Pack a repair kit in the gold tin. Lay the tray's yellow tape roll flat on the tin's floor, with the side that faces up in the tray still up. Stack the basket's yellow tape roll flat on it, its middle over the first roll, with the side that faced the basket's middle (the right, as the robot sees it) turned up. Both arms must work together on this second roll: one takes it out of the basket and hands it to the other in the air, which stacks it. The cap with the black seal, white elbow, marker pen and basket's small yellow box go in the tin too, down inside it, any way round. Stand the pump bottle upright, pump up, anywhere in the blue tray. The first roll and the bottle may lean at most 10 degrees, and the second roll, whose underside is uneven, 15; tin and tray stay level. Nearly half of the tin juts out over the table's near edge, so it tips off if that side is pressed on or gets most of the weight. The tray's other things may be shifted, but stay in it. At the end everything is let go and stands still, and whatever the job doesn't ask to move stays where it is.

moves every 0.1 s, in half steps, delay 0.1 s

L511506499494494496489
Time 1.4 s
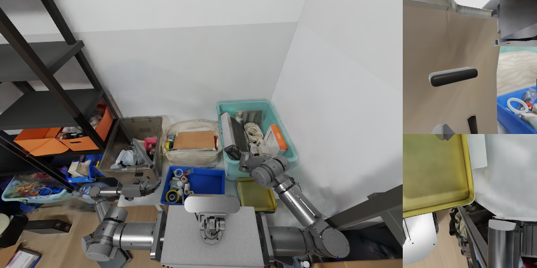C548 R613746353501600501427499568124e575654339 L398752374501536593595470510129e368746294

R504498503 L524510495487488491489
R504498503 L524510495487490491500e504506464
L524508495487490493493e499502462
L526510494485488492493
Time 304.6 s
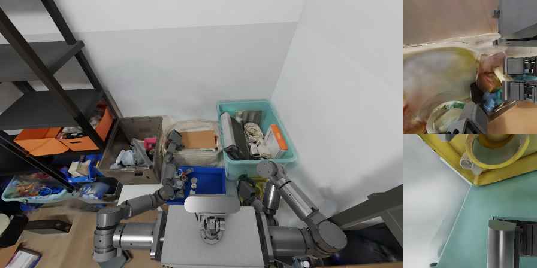C548 R577760359579554531528513405121e582674345 L431763459445583497480490598035e443717335

L498504501
L498504501
L500504500
L499504498
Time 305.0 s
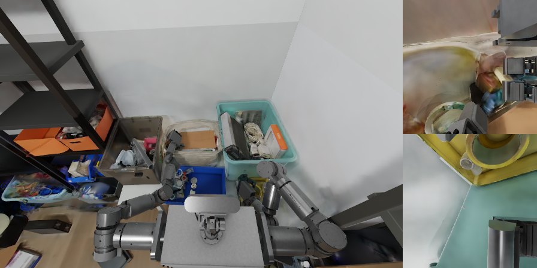C548 R577760359579554531528513405121e582674345 L431764459445583498480490598035e442718335

hold
hold
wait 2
L500502500
L500504500
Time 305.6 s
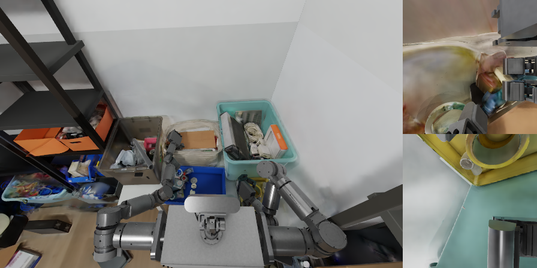C548 R577760359579554531528513405121e582674345 L431764459444583498481490598035e441718335

L500504500
L500504500501500497500
L500504500
hold
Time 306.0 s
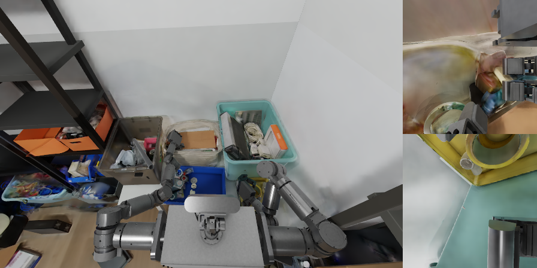C548 R577760359579554531528513405121e582674345 L431764459445583499481489598035e440719335

hold
hold
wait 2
L504502498
L505502497
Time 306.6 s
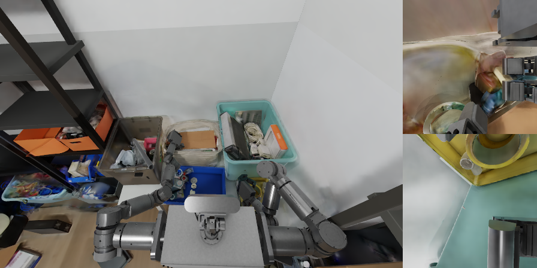C548 R577760359579554531528513405121e582674345 L431764459445583499481489598034e440719335

L507504496498500501500
L507504496
L505502497
L505502497
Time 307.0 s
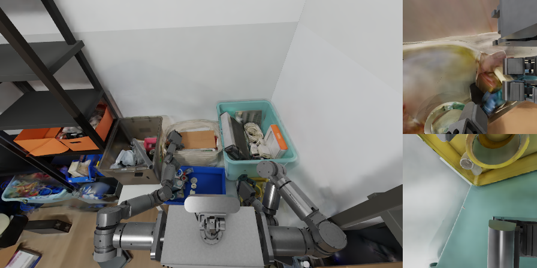C548 R577760359579554531528513405121e582674345 L431764459444583498481489598035e440719335

L505504497
L506504499
L506504499
L505502497
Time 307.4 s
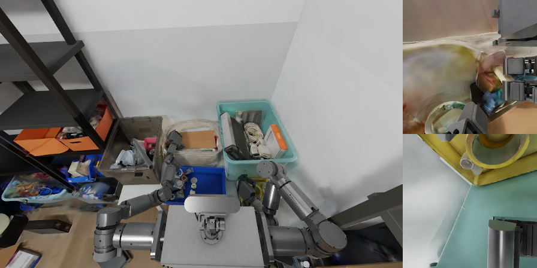C548 R577760359579554531528513405121e582674345 L431764459443582498481489598035e440719335

L505502497
L506504499
L505504497
L505504497
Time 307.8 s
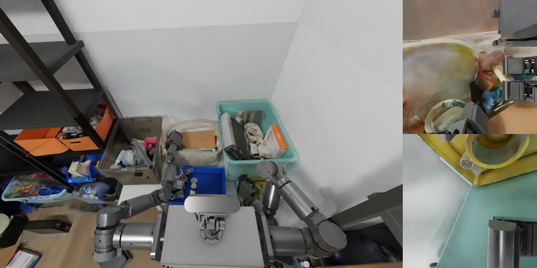C548 R577760359579554531528513405121e582674345 L432764459443582498481489598035e440720335

L506504499
L506504499
L504504498
L504504498
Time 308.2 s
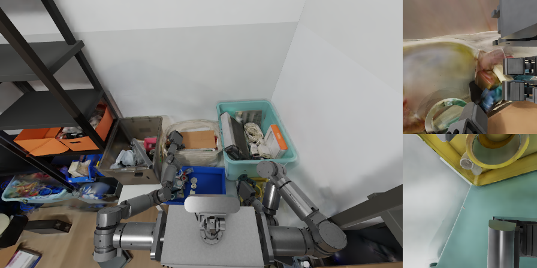C548 R577760359579554531528513405121e582674345 L432764459443582498481489598035e439720335

L504502498
L502504499
L502504499
L504504498
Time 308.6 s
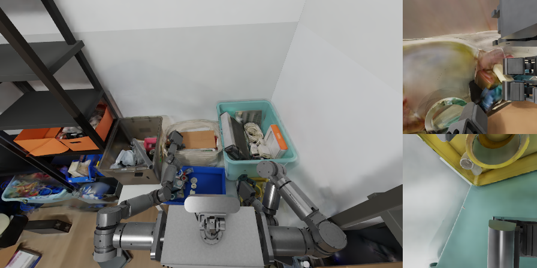C548 R577760359579554531528513405121e582674345 L432764459443582498481489597035e439720335

L504502498
L502504499
L502504499
L504504498
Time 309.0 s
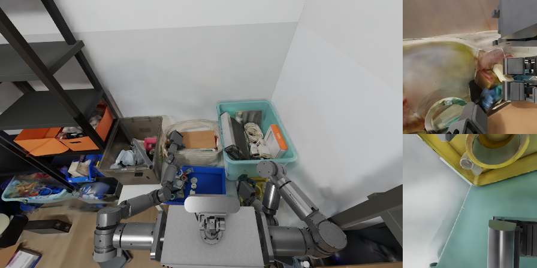C548 R577760359579554531528513405121e582674345 L433764459443582498481489597035e439720335

L505504497
L508504498
L506504499
L508504498
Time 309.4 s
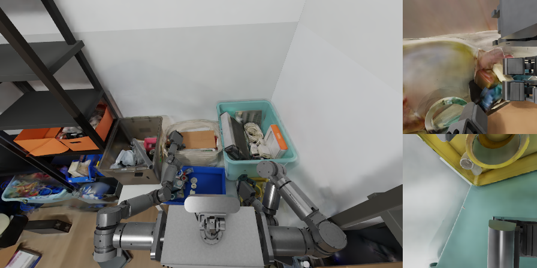C548 R577760359579554531528513405121e582674345 L433764459443582498481489598035e439720335

L508504498
L508504498
L506504499
L508504498
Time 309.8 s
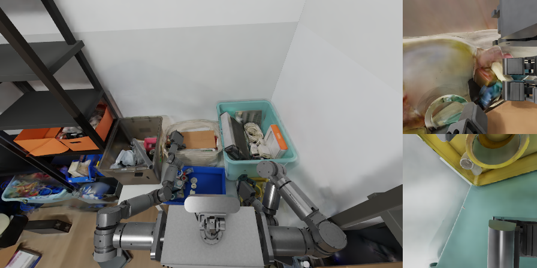C548 R577760359579554531528513405121e582674345 L434764458443582498481489598035e440719335

L508504498
L508504498e502500499
L510504497e502500499
L510504497
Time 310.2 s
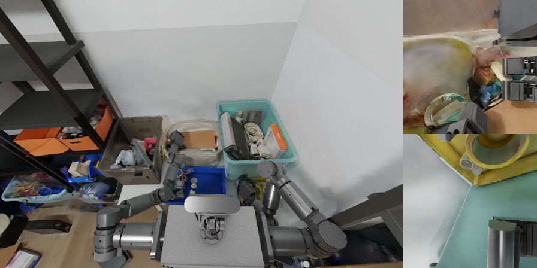C548 R577760359579554531528513405121e582674345 L434764458443582499481489598035e441718335

L508504498
L504504498
L504504498
L504504498
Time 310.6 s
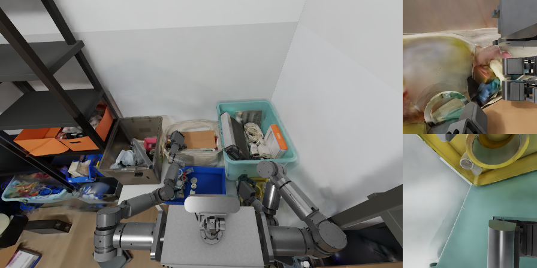C548 R577760359579554531528513405121e582674345 L435764458443582498481489598035e443716335

L504504498
L502504499
L502504499
L504504498
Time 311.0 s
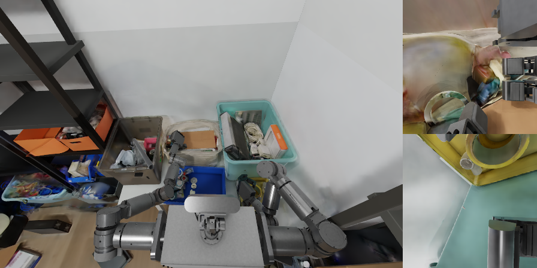C548 R577760359579554531528513405121e582674345 L435764458443582499481489598035e443716335

L504504498
L501504497
L502502499
L502504499
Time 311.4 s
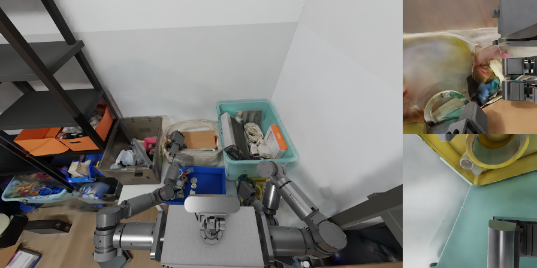C548 R577760359579554531528513405121e582674345 L436764458443582498481489597035e443716335

L504504498
L503504496
L501504497
L502504499
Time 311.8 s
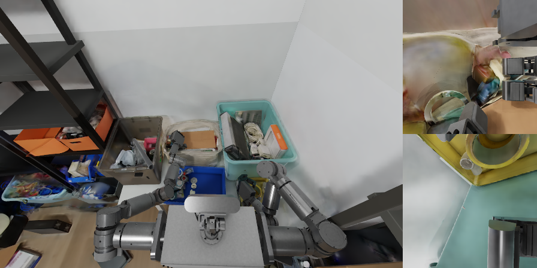C548 R577760359579554531528513405121e582674345 L436764458443582499481489597035e443716335

hold
L502504499
L501504497
L501504497
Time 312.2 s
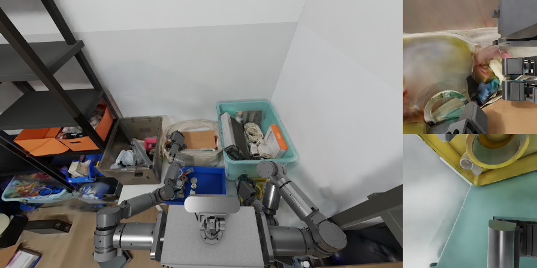C548 R577760359579554531528513405121e582674345 L436764458443582499481489598035e443716335

L502504499
L502504499
L504504498
L501504497
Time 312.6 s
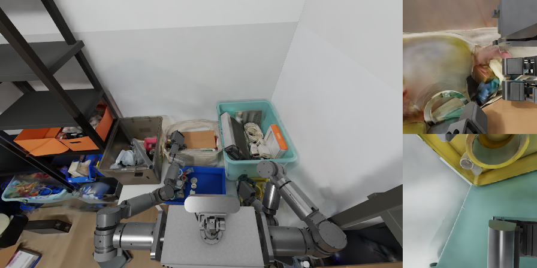C548 R577760359579554531528513405121e582674345 L436764458443582499481489598035e443716335

L502502499
L502504499
L502504499
L501502497
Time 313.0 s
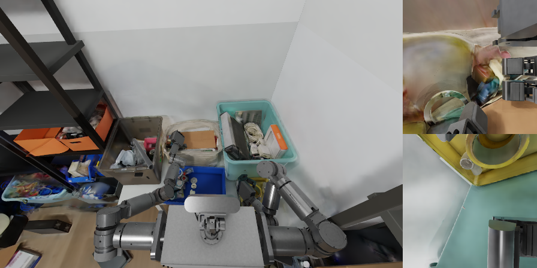C548 R577760359579554531528513405121e582674345 L436764458443582499481489598034e443716335

L503504496
L501504497
L502504499
hold
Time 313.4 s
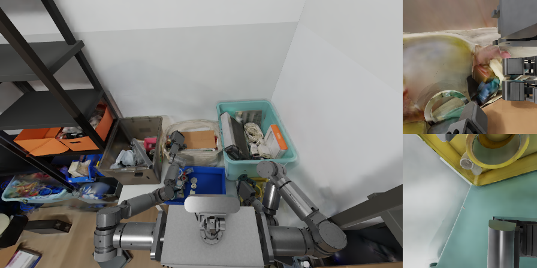C548 R577760359579554531528513405121e582674345 L436764458443582499481489598035e443716335

hold
L502504499
L502504499
L502502499
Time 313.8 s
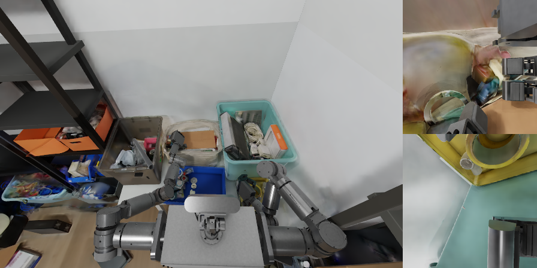C548 R577760359579554531528513405121e582674345 L436764458443582499481489598034e443716335

L501504497
L501504497
L502504499
L502504499
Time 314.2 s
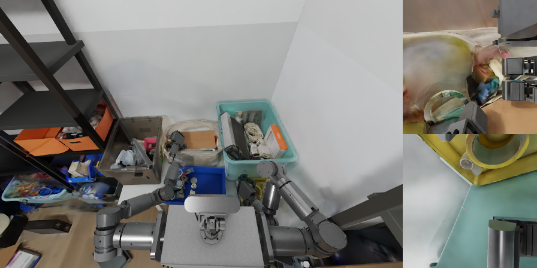C548 R577760359579554531528513405121e582674345 L436764458443582499481489598035e443716335

L502502499
L501504497
L501504497
L502504499
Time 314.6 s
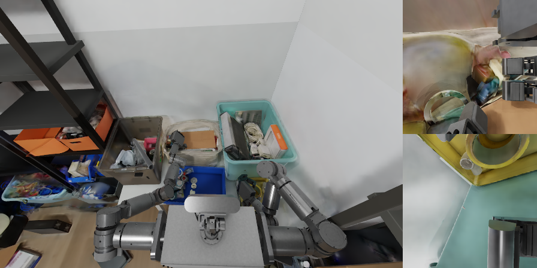C548 R577760359579554531528513405121e582674345 L436764458443582499481489598035e443716335

L502504499
L504504498
L501504497
hold
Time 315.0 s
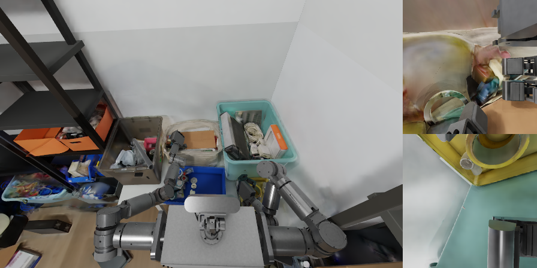C548 R577760359579554531528513405121e582674345 L436764458443582499481489598035e443715335

L501504497
L502504499
hold
L501504497
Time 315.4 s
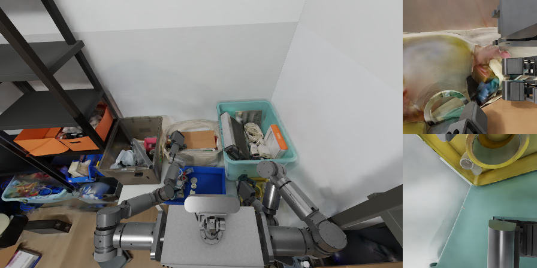C548 R577760359579554531528513405121e582674345 L436764458443582499481489598035e443716335

L501504497
hold
hold
hold
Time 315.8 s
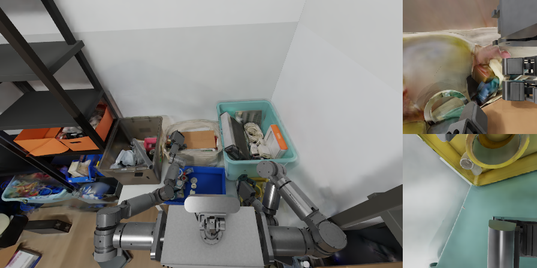C548 R577760359579554531528513405121e582674345 L436764458443582499481489598035e442717335

L502492499498500496500
L502480499
L495486498
L491490500
L485496501
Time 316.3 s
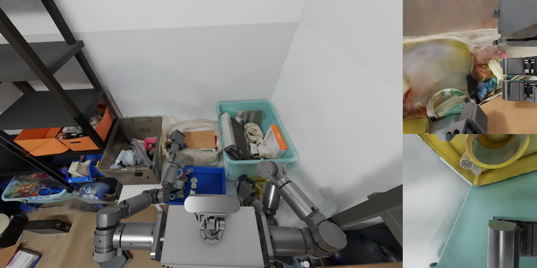C548 R577760359579554531528513405121e582674345 L437763458446584497480491598035e436722334

L481500503
L483502502
L485504501
L484504504
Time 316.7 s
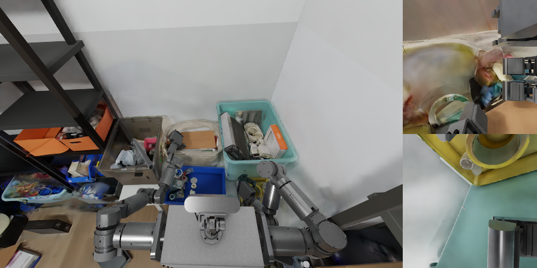C548 R577760359579554531528513405121e582674345 L434763458446584497480491598035e431724335

L486504503
L492506502
L496512500
L497508499
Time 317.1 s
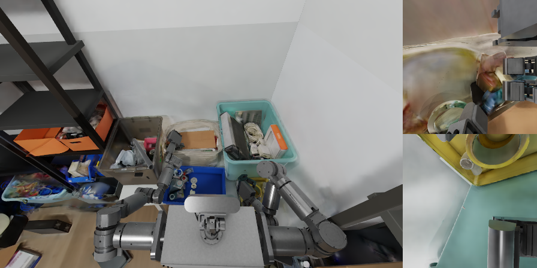C548 R577760359579554531528513405121e582674345 L431763458446584497480491598035e428725336

L500508500
L500510500
L500508500
L502506499
